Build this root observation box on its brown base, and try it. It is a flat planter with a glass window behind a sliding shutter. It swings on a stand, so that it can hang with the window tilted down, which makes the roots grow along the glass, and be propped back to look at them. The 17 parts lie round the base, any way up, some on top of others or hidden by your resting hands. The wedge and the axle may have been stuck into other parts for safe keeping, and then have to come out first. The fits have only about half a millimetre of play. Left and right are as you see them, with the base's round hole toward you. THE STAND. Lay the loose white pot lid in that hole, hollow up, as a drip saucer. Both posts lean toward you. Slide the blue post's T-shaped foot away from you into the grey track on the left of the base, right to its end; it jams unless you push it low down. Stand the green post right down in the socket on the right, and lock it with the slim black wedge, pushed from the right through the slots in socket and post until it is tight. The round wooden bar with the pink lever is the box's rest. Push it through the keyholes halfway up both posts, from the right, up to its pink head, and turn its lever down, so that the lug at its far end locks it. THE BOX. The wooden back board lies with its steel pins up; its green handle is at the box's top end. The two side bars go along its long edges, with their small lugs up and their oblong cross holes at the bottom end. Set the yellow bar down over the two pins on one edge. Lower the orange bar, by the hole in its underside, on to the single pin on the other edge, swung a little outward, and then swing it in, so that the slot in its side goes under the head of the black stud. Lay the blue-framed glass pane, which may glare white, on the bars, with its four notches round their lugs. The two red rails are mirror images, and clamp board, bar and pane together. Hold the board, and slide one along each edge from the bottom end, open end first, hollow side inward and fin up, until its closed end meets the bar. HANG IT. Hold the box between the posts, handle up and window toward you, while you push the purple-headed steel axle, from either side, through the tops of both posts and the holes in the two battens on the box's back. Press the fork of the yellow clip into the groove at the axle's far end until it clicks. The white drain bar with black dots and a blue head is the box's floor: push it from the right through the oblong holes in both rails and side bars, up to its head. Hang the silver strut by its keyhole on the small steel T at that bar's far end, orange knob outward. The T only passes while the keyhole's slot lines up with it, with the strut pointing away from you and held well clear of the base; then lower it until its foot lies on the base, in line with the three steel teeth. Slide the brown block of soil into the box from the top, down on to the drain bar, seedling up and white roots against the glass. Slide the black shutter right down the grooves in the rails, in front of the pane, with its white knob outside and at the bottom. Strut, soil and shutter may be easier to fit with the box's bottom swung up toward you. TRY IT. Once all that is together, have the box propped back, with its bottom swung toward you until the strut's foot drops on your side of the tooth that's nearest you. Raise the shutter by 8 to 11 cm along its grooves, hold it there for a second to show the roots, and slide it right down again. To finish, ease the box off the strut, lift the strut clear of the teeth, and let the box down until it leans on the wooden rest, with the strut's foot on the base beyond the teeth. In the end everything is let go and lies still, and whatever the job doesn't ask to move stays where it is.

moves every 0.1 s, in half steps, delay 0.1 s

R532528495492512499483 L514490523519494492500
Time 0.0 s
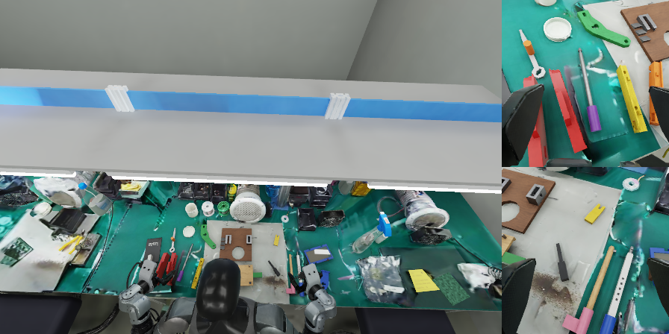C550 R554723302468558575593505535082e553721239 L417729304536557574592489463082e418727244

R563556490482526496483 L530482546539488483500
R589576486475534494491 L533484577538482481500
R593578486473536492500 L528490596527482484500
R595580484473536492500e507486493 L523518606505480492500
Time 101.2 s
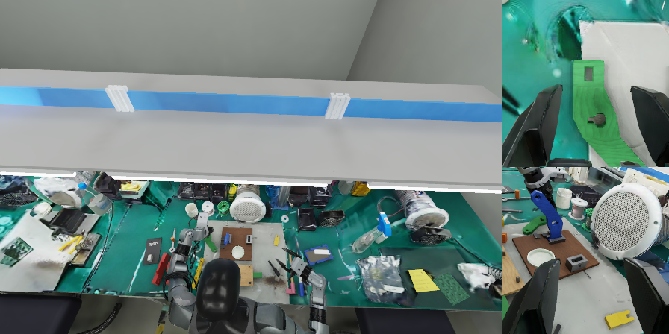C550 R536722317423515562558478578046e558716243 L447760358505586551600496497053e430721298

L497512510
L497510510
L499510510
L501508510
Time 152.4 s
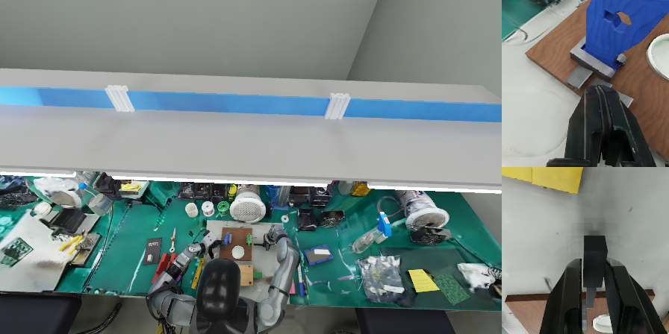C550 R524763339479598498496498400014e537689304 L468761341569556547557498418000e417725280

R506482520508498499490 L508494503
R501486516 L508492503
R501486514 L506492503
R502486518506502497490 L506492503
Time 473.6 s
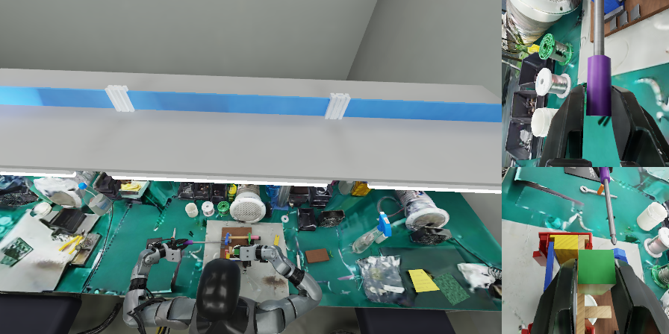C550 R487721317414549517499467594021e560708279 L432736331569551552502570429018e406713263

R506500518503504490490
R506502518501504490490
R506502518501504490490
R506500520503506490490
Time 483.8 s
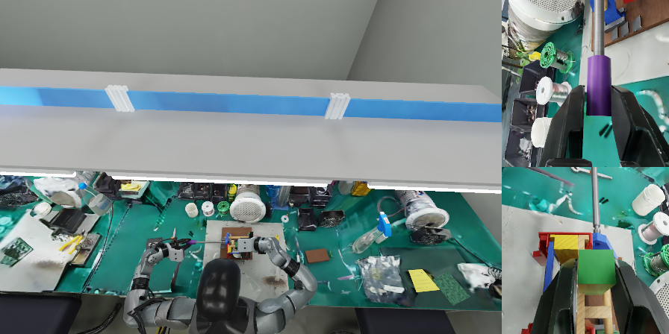C550 R488724326420557519498466594021e556707285 L436736332571549551503570429018e406713263

L506504499
L506502499
L508502499
L508502499
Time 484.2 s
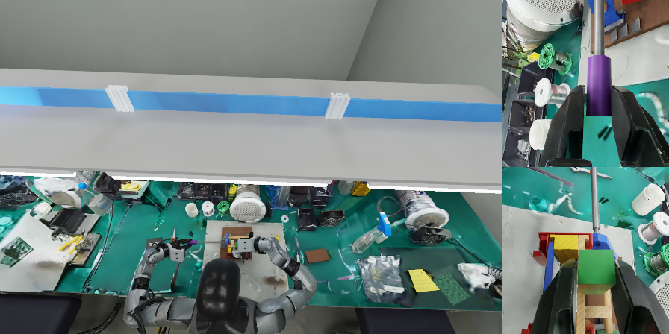C550 R488724326420557519498466594021e556707285 L437736332571549550503570428018e406713263

L506502499
hold
hold
hold
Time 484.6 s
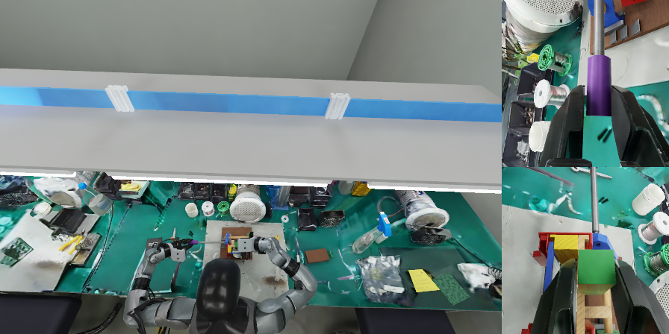C550 R488724326420557519498466594021e556707285 L438736332571549550503570428018e406713263

hold
L508500499514502499490
L518498500528502500490
L522498500524502500490
L524494500512502503490
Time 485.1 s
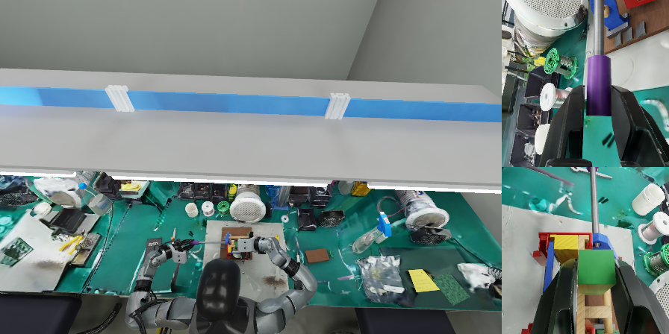C550 R488724326420557519498466594021e556707285 L439737332572545554504574433018e407715262

L518496500490502501490
L514498499474502500490
L510500499462500499490
L508502497458500498490
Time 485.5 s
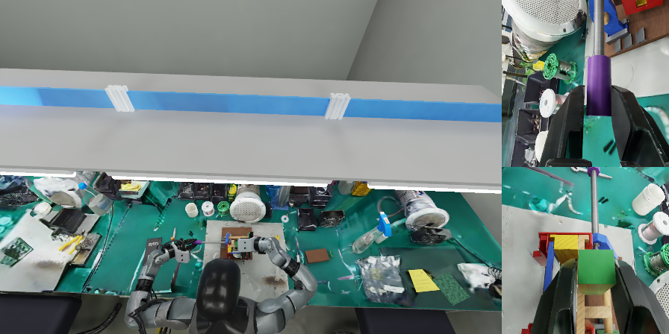C550 R488724326420557519498466594021e556707285 L442736332571548551502572430018e406714263

R500498500 L506502497472500496490
R500494500 L504502498486500497490
R500496502 L504500500510500499490
R501498506 L504498502526500500490
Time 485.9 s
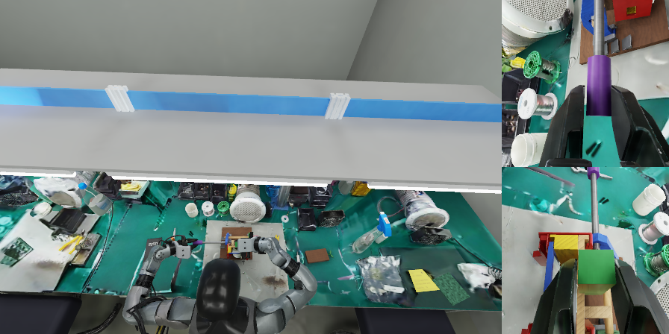C550 R488724326420557518498467594021e556707285 L443736331572554544503561421018e405712265

R501500508 L504496502538500501490
R501502508 L502494504543500504490
R500504504 L504494504528502504490
R500504500 L504494502514502505490
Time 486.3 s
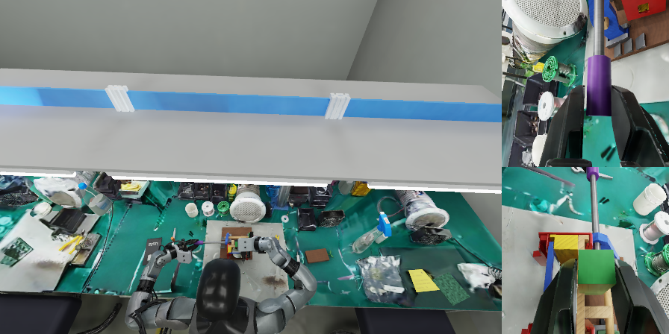C550 R488724326419556518498468595021e556707286 L444736332572544554504575434018e407715262

R500504498 L504498500490502503490
R499504494 L506500497474502500490
R499502494 L508500495462502497490
R499498494 L508502495460500497490
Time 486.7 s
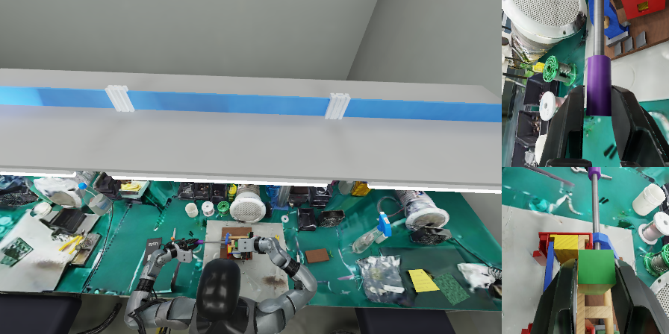C550 R488724326419556519498467594021e556707285 L444736332571548551502572430018e406714263

R500496496 L508500497472500496490
R500494496 L508500497486500497490
R498494500 L508500499510500497490
R498492502 L508496501528502500490
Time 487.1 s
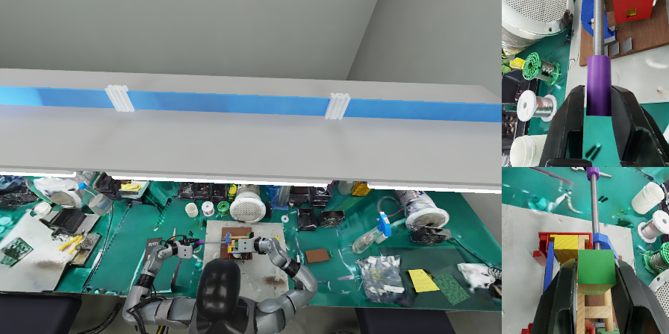C550 R488724326420557519499466594021e556707285 L445736331571554544503561421018e405711265

R498496504 L508494501540502501490
R499498508 L504492504543502504490
R499498506 L502494502528502504490
R499500506 L504494502514502503490e508516495
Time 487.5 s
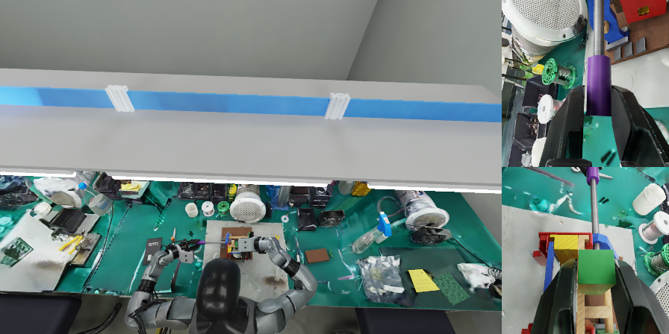C550 R488724326420557518498467595021e556707286 L446736332572544554504575434018e407715262

R501502506 L504496500
R501502506 L504498500
R500504504 L504496500488502501490
R500506502 L506498497474502500490
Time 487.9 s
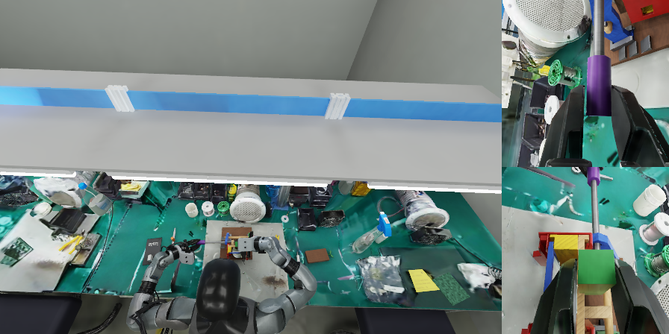C550 R488724326419556518498468595021e556707286 L446736332571543556504577437018e407717261

R500506502 L506498497476502500490
R500506498 L506500497474502498490
R502506496 L508502497468502497490
R502504496 L508500497476502496490
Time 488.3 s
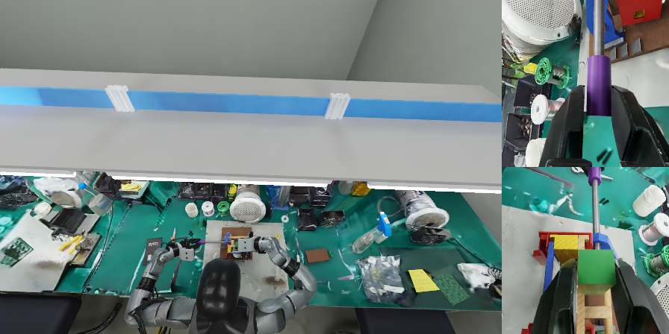C550 R488724326419556518498467594021e556707285 L447736332571551548502567426018e406714263

R500502498 L506502497498500496490
R500500502 L506498497520500498490
R500498502 L506496499524502500490
L504496502516502501490
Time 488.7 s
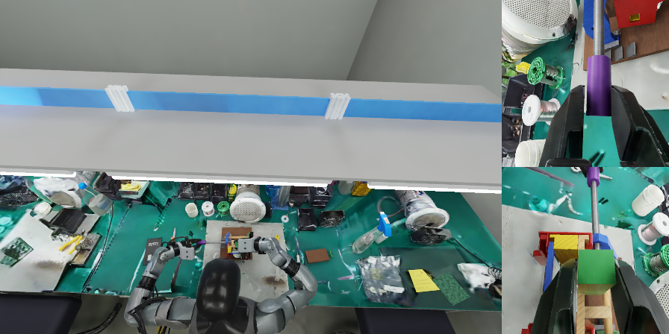C550 R488724326420556519498466594021e556707285 L447736332572551548504566425018e406713264

L504496500508502501490
hold
hold
hold
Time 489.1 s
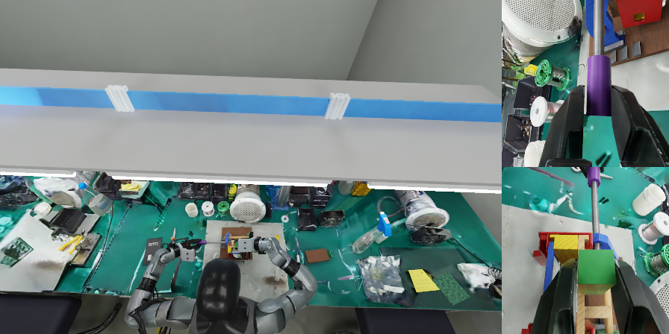C550 R488724326420557518498467594021e556707285 L448736332571549550503569428018e406714263

hold
R500500502 L510496499514502501490
L518494498528502500490
L524494500524502500490
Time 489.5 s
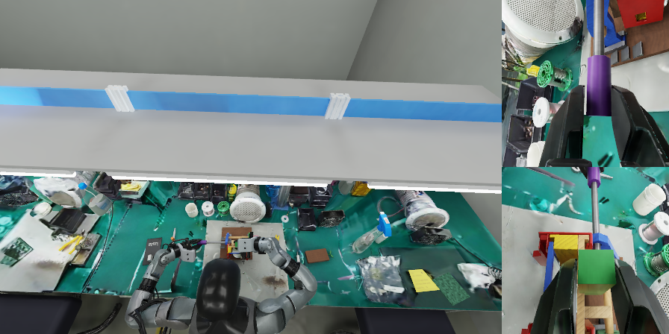C550 R488724326420557518498467594021e556707285 L448736332571548551503571429018e407715263

L528496500512502501490
L526498498490502501490
L526500498474502500490
L522502498462500499490
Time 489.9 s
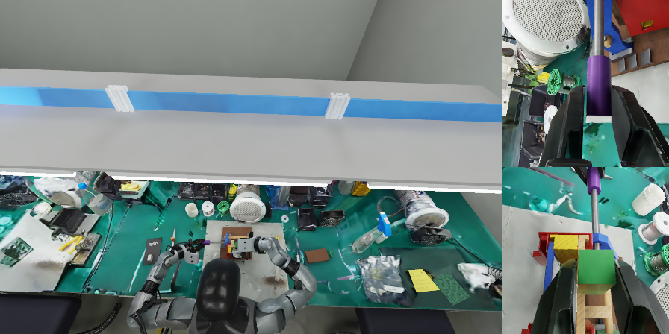C550 R488724326420557518498467594021e556707285 L452735332571545554502575434018e407717262

L518504496458500498490
L512504497470500497490
L508504497484500497490
R500498498 L506502497508500499490
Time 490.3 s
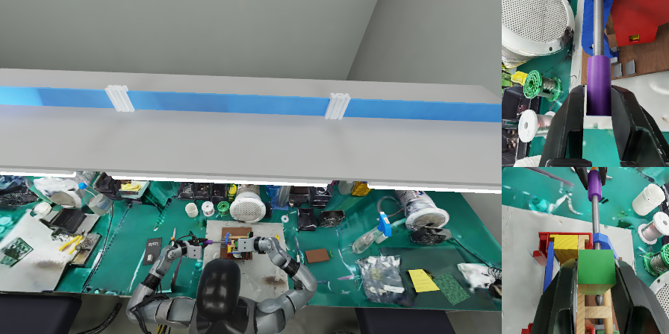C550 R488724326420557518498467594021e556707286 L455735332572554544502562421018e406714266

R500494498 L506498499526500500490
R500496502 L504498502538500501490
R501498506 L504496504542502502490
R501500506 L504496504528502504490
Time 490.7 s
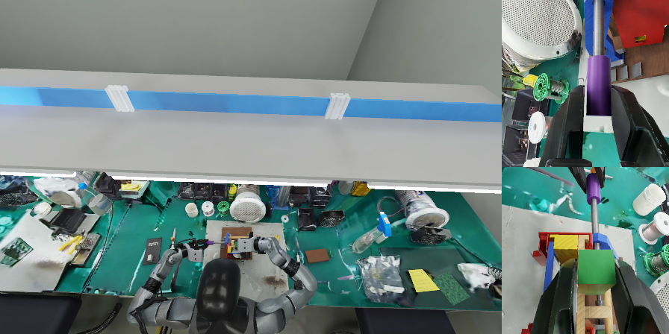C550 R487724326420557518498467594021e556707286 L456736331572548550504569428018e407716264

R501502506 L504496502514502503490
R500504502 L506498499490502501490
R500506500 L506500497474502500490
R500506496 L508502495462502499490
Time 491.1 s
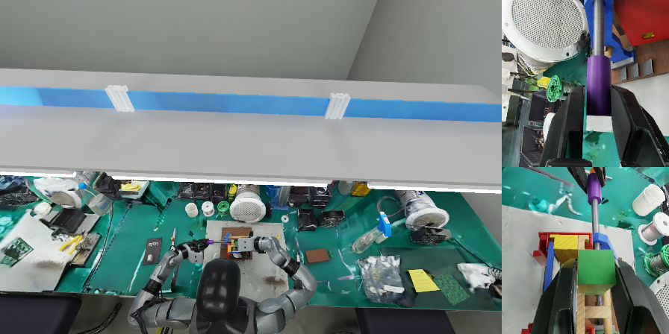C550 R488724327419556518498467594021e556707286 L456735332571545554502575434018e408717263

R501506494 L508504495458500498490
R501504492 L508504495470500497490
R501500492 L508504495484500497490
R499498494 L508502497508500497490
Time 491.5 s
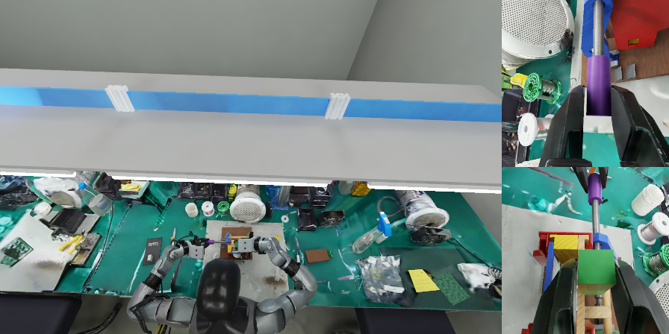C550 R488724326420556519498466594021e556707285 L457735332571554544502561421018e407714267

R500496496 L508498499526500498490
R500494500 L506496501538500501490
R500494502 L506496503540500503490
R498496504 L506496503528502502490
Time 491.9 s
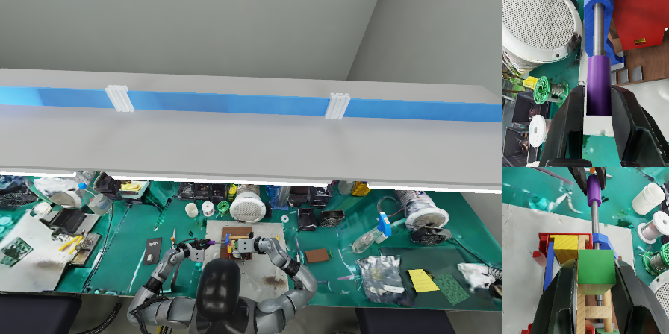C550 R488724326420557519498466594021e556707285 L458736331572547552503572430018e407716265

R499498506 L506498501514502501490
R498498504 L504500500
R500500504 L504502498488502499490
R500504504 L506502497474502498490
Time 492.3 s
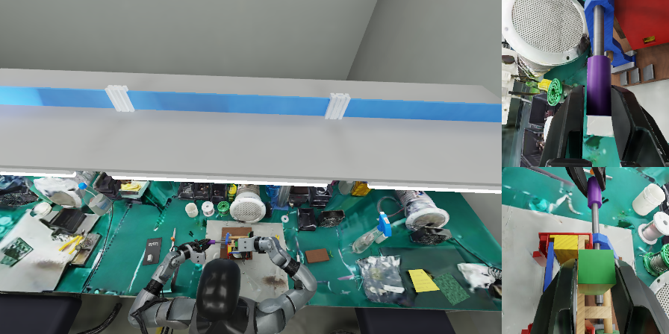C550 R488724327420557518498467594021e556707286 L458735332571543555502577437018e408717263

R500502504 L506502497474500498490
R500504502 L508502495472500498490
R500506500 L508502495468500497490
R500506500 L506502497474502498490
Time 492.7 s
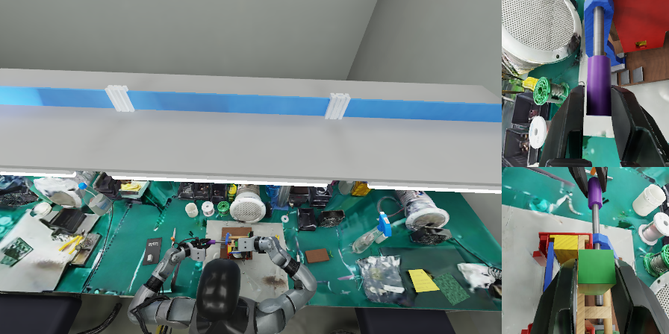C550 R488724327419556518498467594021e556707286 L458735332571551548502567426018e407715266

R500506496 L506502497486500497490
R499506494 L508502497
R501506494 L506500497
R500502498 L506500499510502499490
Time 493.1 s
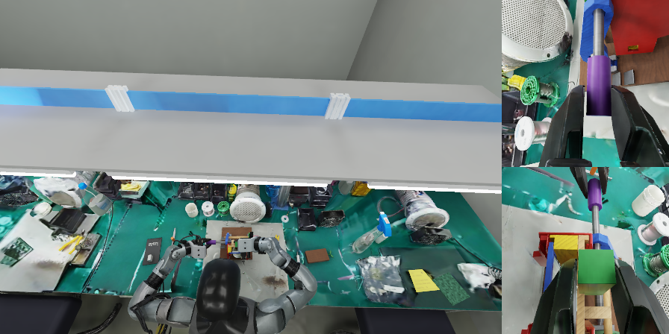C550 R488724326419556519498466594021e556707285 L459736332571554544503561421018e407715268

R500500500 L506498499522502498490
R500500500 L506498499524502500490e506522481
L506498499516502501490e507516489
L506498499506502501490
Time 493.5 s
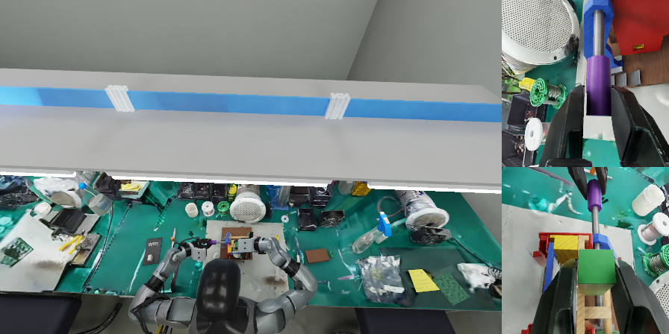C550 R488724326420557519498466594021e556707285 L459736332572550549503568427018e407716266

L504500500
hold
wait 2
L510498499516500499490
R502500502 L518498500530500499490
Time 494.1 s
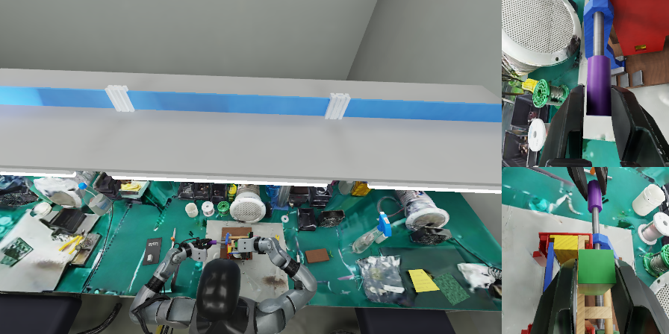C550 R488724326420557519498466594021e556707285 L460736332571549550503570428018e408717266

L518498500524500500490
L518498498512502499490
L512498497490502499490
L510500497474502498490
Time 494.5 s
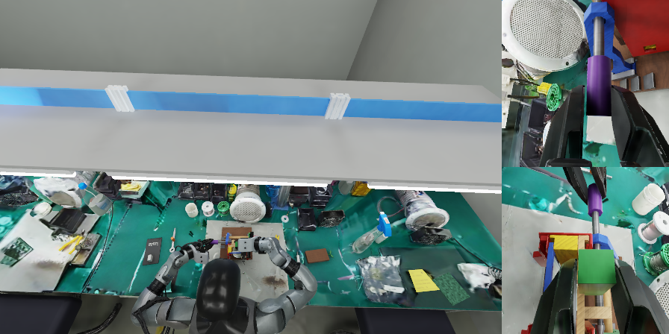C550 R488724326420557519498466594021e556707285 L461736332571543556503577437018e409719264

R498498500 L510500495462502497490
R498496500 L508502495458500498490
R500496502 L508500495472500496490
R500498504 L506500495486500497490
